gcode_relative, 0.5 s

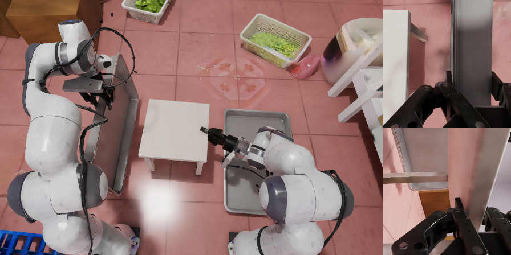R 473 -57 262, 39 92 3, 2 -4 100, 24. L 481 360 415, -31 -9 -95, 0 100 -9, 51. Camera -11 -3 1259, 45 0 -89, 5 -100 3

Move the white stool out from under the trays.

T1 G91 G1 X0.2 Y0.6 Z-0.4 A0.0 B0.0 C0.0 S0.1
T2 G91 G1 X0.0 Y0.0 Z0.0 A0.0 B0.0 C0.0 S10.3
